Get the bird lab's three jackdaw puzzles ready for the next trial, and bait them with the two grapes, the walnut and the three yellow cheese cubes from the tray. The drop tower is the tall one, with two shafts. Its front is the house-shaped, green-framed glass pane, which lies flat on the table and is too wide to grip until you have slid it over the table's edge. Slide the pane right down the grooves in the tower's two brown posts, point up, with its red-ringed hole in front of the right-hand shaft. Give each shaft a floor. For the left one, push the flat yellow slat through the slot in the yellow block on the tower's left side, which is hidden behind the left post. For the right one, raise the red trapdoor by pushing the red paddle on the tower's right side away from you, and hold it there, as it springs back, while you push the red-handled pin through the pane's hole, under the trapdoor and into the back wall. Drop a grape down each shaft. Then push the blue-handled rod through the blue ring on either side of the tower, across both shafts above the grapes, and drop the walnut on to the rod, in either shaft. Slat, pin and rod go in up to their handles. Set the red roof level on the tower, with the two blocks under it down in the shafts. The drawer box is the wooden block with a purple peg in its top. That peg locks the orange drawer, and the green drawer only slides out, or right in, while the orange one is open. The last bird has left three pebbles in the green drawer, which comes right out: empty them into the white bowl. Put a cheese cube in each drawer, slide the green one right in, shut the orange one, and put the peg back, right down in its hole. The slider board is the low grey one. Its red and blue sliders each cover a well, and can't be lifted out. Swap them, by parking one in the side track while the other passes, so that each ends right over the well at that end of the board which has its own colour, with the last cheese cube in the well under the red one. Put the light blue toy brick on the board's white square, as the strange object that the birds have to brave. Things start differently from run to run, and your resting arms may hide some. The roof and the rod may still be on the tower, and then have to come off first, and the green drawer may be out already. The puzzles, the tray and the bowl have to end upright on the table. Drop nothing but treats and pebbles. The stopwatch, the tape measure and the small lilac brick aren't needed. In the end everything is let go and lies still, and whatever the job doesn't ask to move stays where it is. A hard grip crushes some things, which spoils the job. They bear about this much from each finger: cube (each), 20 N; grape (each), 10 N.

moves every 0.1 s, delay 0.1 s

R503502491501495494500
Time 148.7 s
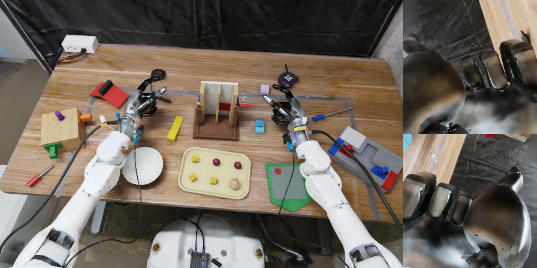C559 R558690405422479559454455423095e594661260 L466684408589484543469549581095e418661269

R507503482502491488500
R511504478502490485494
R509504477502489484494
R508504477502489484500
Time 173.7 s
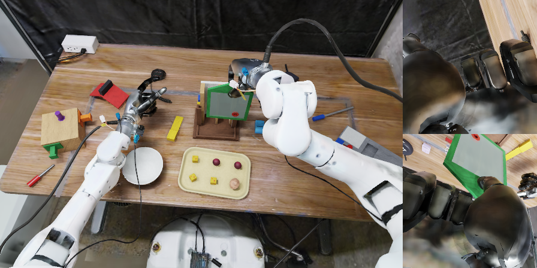C559 R518649378464591518476510403003e599636294 L466684408589484543469549581095e418661269

R489506512
R492505517500499500500
R492506517e493493509
R496504513e497491508
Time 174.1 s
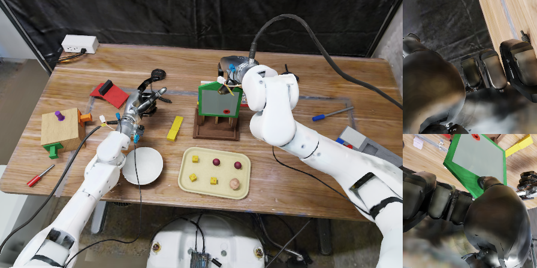C559 R512653384463592516478509403003e594635298 L466684408589484543469549581095e418661269

R500501511
R501501510
R501501509
R501500509
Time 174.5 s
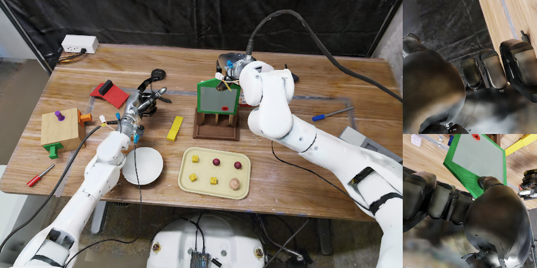C559 R512654387464592516478509403003e593634299 L466684408589484543469549581095e418661269

R501500509
R501500509
R501500509e499494504
R501499506e500494504
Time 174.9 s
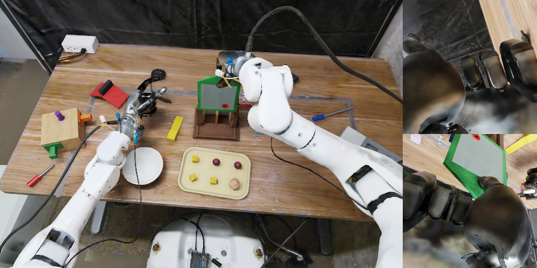C559 R512655390464592516478509403003e592634300 L466684408589484543469549581095e418661269

R503498503
R502500501
hold
hold
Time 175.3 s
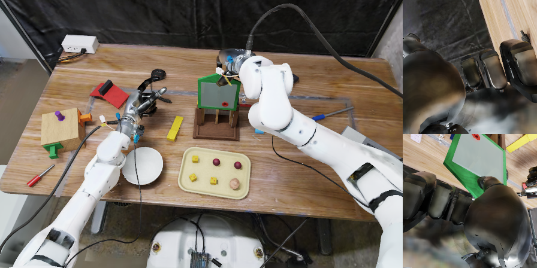C559 R513654392464592517478509403003e592633300 L466684408589484543469549581095e418661269

hold
R501501502
R501502504500499499500
R501502506
R502501507501499500500
R501502505
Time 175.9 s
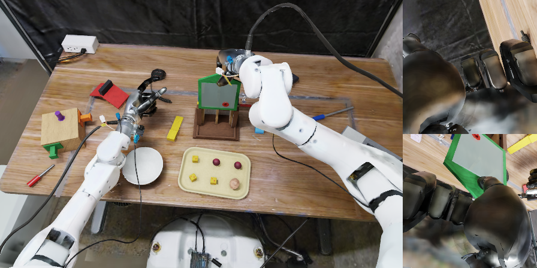C559 R513655393465592516479509403003e593633300 L466684408589484543469549581095e418661269

R501506501
R501507500
R501507500
R501508500
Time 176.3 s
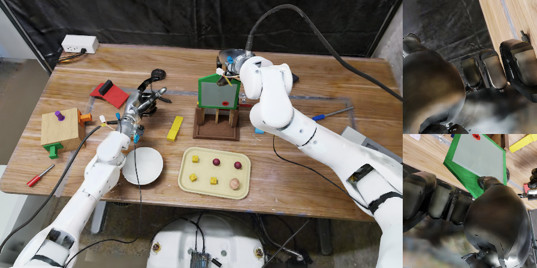C559 R513656394464592517480510403003e593634299 L466684408589484543469549581095e418661269

R501508499
R501508498
R501508498
R501508498
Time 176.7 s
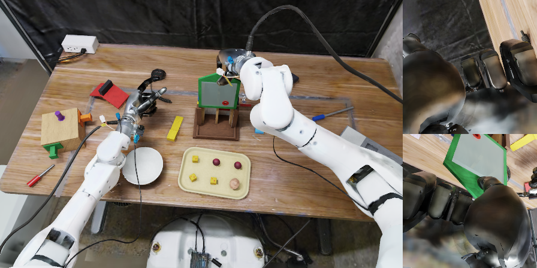C559 R513656394464591518479511403003e593634299 L466684408589484543469549581095e418661269

R501508498
R501508498
R501508498
R501508498
R501508498
R501503497
R501499497500500500500
R501496498
R500491498502500500500
R500493499
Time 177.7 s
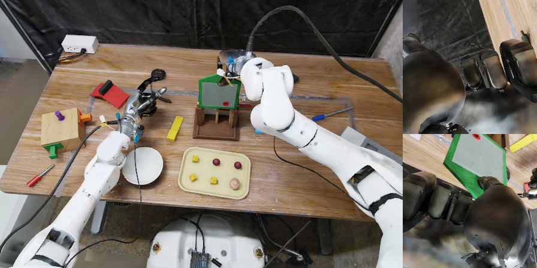C559 R513656394464592518479511403003e593634299 L466684408589484543469549581095e418661269

R499496500
hold
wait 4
R500500501499500500500
R500501502498499500500
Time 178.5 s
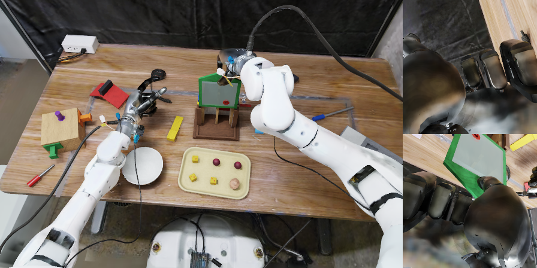C559 R513655393464591519479512403003e593634299 L466684408589484543469549581095e418661269

R500504502
R501506501
R500506500
R500508500
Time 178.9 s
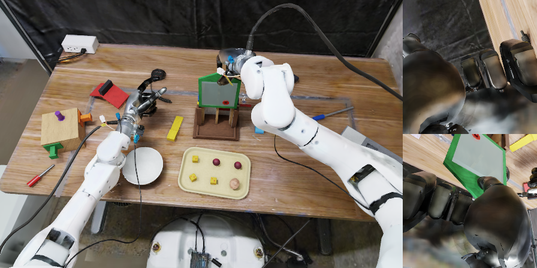C559 R513656394464592518480511403003e593634299 L466684408589484543469549581095e418661269

R500509500
R501508500
R501507499
R501507498
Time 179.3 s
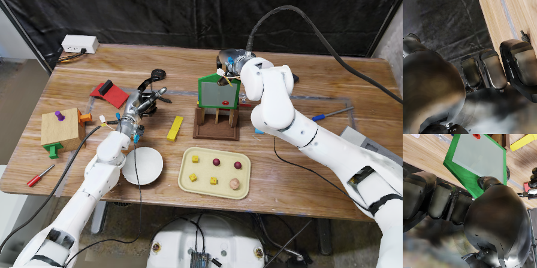C559 R513656394464591518480512403003e593635299 L466684408589484543469549581095e418661269

R501507498
R501507498
R501507498
R501507498
R501507498
R501507498
R501503498
R501499498500500500500
R501495498
R501492498
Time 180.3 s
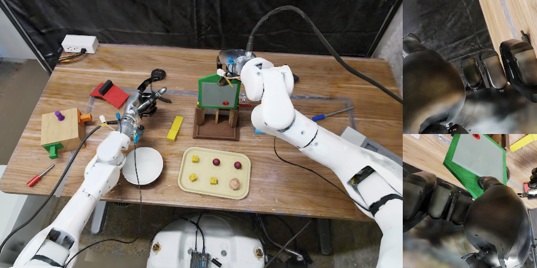C559 R513656394464591518480512403003e593634299 L466684408589484543469549581095e418661269

R500494499
R500497500
hold
hold
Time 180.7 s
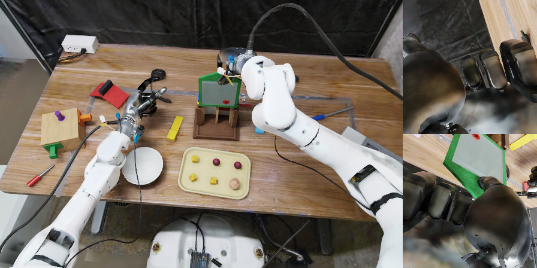C559 R513654393464591518480512403003e593634299 L466684408589484543469549581095e418661269

R500501500
R500503501499500500500
R500505501
R500507501
R500507500
R500509500
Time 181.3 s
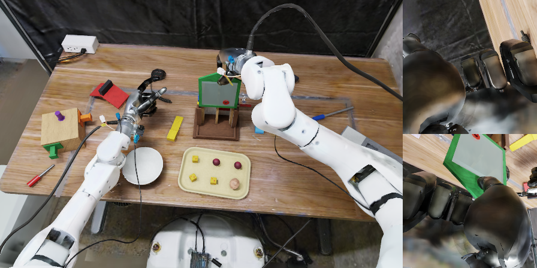C559 R513656394464591518480511403003e593634299 L466684408589484543469549581095e418661269

R501509500
R501508500
R501507499
R501507499
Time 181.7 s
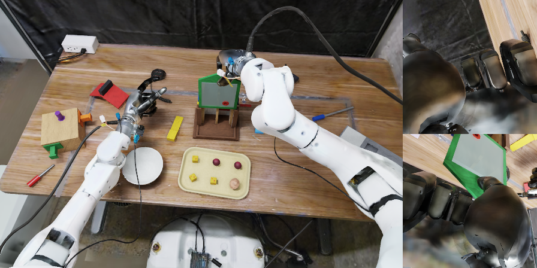C559 R513657394464591519480512403003e593635298 L466684408589484543469549581095e418661269

R501507499
R501507499
R501507499
R501507499
R501507499
R501507499
R501503498
R501498498500500500500
R501494498
R500490499
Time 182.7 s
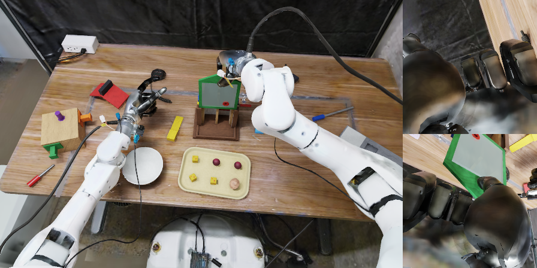C559 R513657393464591518480512403003e593635298 L466684408589484543469549581095e418661269

R500493500
R500497500
hold
hold
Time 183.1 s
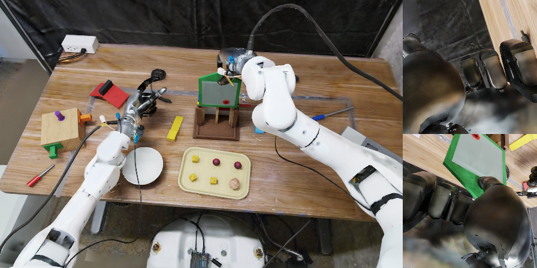C559 R513655393464591519480512403003e594634299 L466684408589484543469549581095e418661269

R500501501
R500502502498500500500
R500505501
R500507501
R500507500
R500509500
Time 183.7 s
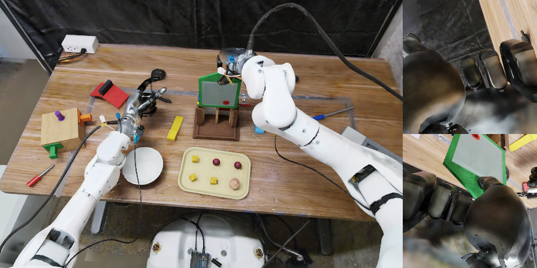C559 R513656394464591517480511403003e593634299 L466684408589484543469549581095e418661269

R500509500
R500508500
R500507499
R500505499
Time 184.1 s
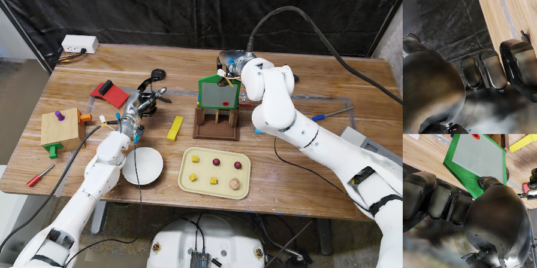C559 R513657394463591517480511403002e593635298 L466684408589484543469549581095e418661269

R500504499
R500503499
R500503499
R500502500
R500502500
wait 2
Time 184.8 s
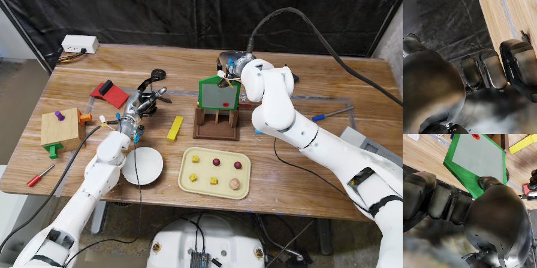C559 R513658394464592517480510403002e593635298 L466684408589484543469549581095e418661269

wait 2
R500508500
R500515500
R500520499
R500520499
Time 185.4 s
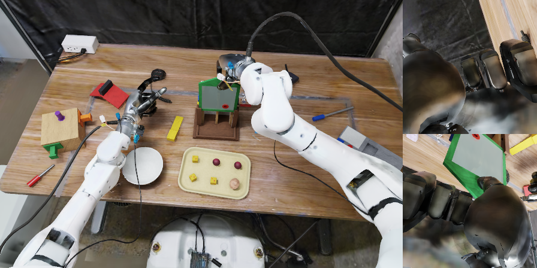C559 R513662394463591517480511403002e593637297 L466684408589484543469549581095e418661269

R500519499
R501516499
R501513499
R500510500
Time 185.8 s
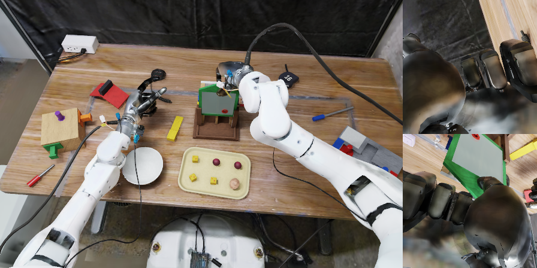C559 R513668394464591517480511403002e593640294 L466684408589484543469549581095e418661269

R500509500
R500508500
R500506499
R500506499
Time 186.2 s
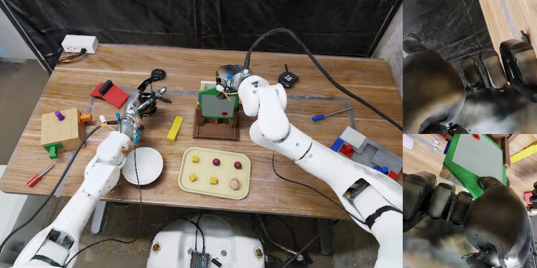C559 R513672394464592517480510402002e593641293 L466684408589484543469549581095e418661269

R500507500
R500506500
R500503500
hold
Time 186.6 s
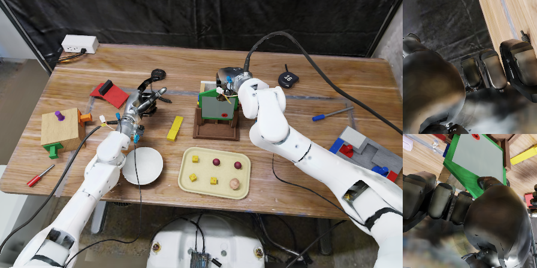C559 R513674394464592517480510403002e592642292 L466684408589484543469549581095e418661269

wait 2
R500500499500500501530
R500500499500500501530
R500500499500500500516
hold
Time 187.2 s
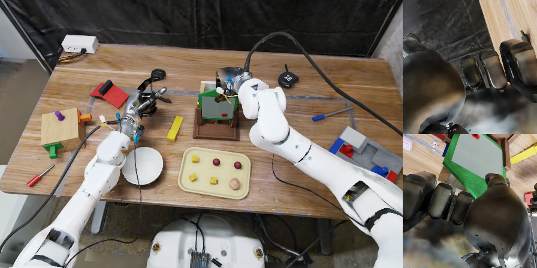C559 R513674394463591518480511403027e592642292 L466684408589484543469549581095e418661268

hold
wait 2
R500486500 L501500496495499506489
R500472500 L502500492490498512489
R509467497502499498500 L504497488489499515490
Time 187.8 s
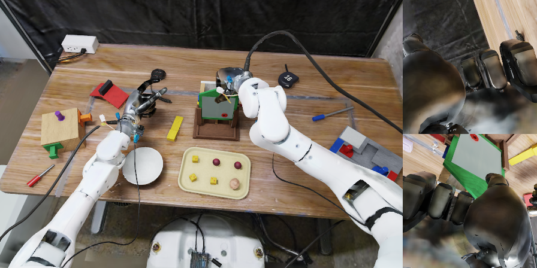C559 R513672393463592516480509402028e593641293 L466685407589492545465552578087e415660267

R518470493503498496500 L506497487490499514494
R526483489503498494500 L506499488490499514494
R529490487503498493500 L506500489489499514500
R530496484502498493500 L506500490489499514500
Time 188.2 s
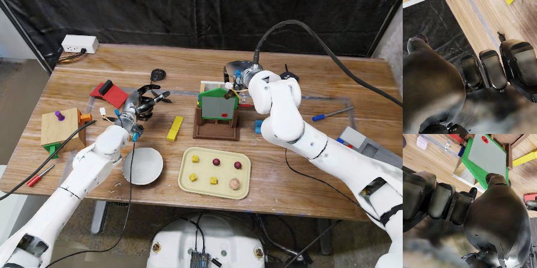C559 R521663389469594517483512402028e600636292 L467687403586519547451555568074e405655264

R530498483502498493500 L506498491490499514500
R530498483503498493500 L506498491490499515494
R530498484503498493500 L506499491489499515494
R530499483502498493500 L506498492489499514500
